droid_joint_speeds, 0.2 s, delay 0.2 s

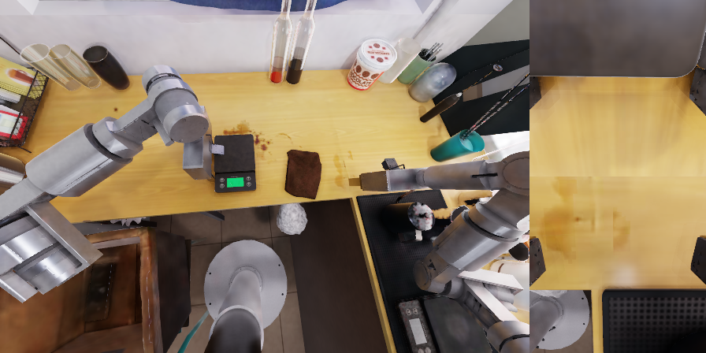R joints 121 -70 -82 -114 23 130 1, 401 -429 59, 26 1 -96, 0 -100 -1, 94. L joints -131 -109 149 -66 -26 102 27, 509 51 19, 0 1 -100, -100 1 0, 94. Camera 276 -73 556, 31 -8 -95, -9 -99 5

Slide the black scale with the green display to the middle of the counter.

[0.00, 0.00, 0.00, 0.00, 0.00, 0.00, 0.00, 0.00, -0.04, -0.12, 0.01, 0.21, 0.01, -0.09, 0.00, 0.00]
